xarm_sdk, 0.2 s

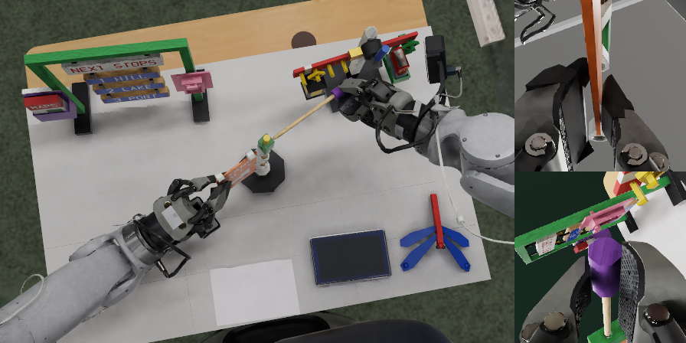R 484 -156 251, 65 58 -49, -45 -23 -86, 15. L 387 54 206, 41 -87 27, 90 43 2, 3. Camera 225 27 1186, 17 -3 -99, -17 -98 0
right.set_servo_cartesian([484.1, -156.1, 250.5, -119.6, 6.5, -51.6])
right.set_gripper_position(107)
left.set_servo_cartesian([387.1, 53.8, 205.6, 3.4, 74.5, -61.2])
left.set_gripper_position(23)

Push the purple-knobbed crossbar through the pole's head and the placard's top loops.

right.set_servo_cartesian([480.4, -151.4, 248.4, -119.4, 7.6, -52.1])
right.set_gripper_position(0)
left.set_servo_cartesian([387.1, 53.7, 205.6, 3.2, 74.6, -61.4])
left.set_gripper_position(0)
